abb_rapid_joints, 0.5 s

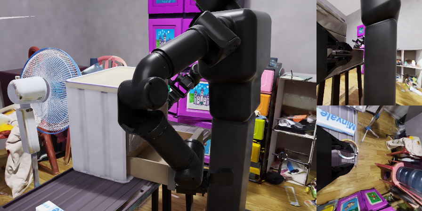R joints -30 -61 57 -114 -96 25 -51, 451 -253 64, 57 0 -82, 0 -100 0, 40. L joints 136 114 36 -107 -61 31 66, 63 139 80, 33 -94 -1, 0 1 -100, 12. Camera -286 998 540, 50 -82 -29, -85 -52 0
T_ROB_R: MoveAbsJ [-29.8,-61.0,57.0,-113.6,-96.0,24.9,-50.9], vmax, fine, tool0;
T_ROB_R: g_MoveTo 39.8;
T_ROB_L: MoveAbsJ [136.4,113.9,35.7,-107.0,-61.5,30.6,65.7], vmax, fine, tool0;
T_ROB_L: g_MoveTo 12.5;

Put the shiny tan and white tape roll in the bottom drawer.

T_ROB_R: MoveAbsJ [-28.2,-57.8,59.0,-108.8,-91.2,22.5,-48.5], vmax, fine, tool0;
T_ROB_R: g_MoveTo 21.8;
T_ROB_L: g_MoveTo 0.0;
